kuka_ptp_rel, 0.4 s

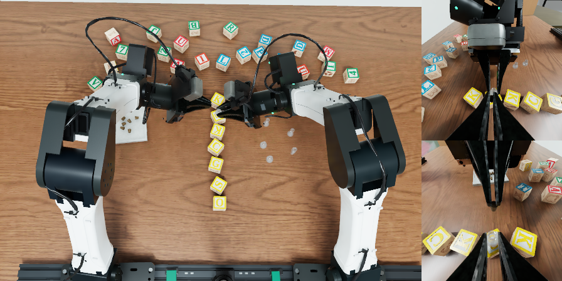R joints 15 127 75 -12 -63 -62, 393 3 51, -3 90 -43, 100 3 -1, 16. L joints -9 122 73 -20 65 66, 395 42 89, 3 -92 -40, -100 -3 -1, 7. Camera 20 42 877, 34 -1 -94, 0 -100 2

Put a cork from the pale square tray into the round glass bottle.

R: PTP_REL {A1 -0.03, A2 0.35, A3 -0.03, A4 0.29, A5 -0.01, A6 -0.06}
R: GRIP(12.8)
L: PTP_REL {A1 -0.53, A2 0.48, A3 -0.02, A4 1.27, A5 -0.33, A6 -0.90}
L: GRIP(3.7)
